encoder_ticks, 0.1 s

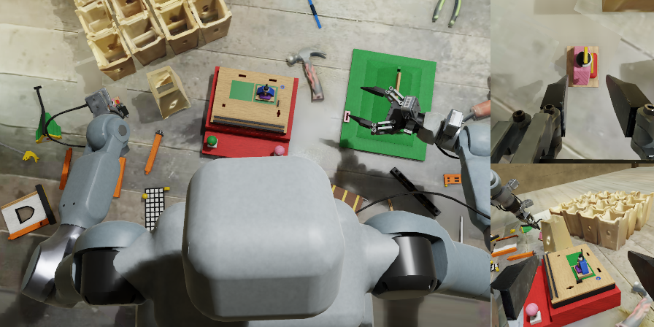R joints -77 38 21 75 48 23 -68, 369 -270 296, 43 88 -19, 89 -45 -9, 80. L joints 69 -57 -14 -85 -66 31 -38, 435 386 78, 46 19 -87, 39 -92 1, 34. Camera 13 18 1544, 17 -1 -99, -3 -100 0
1171,2480,2284,2896,2589,2310,1273,80,2828,1402,1883,1081,1297,2399,1621,34

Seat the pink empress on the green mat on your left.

1171,2480,2284,2896,2589,2310,1273,80,2815,1422,1914,1096,1285,2381,1628,35
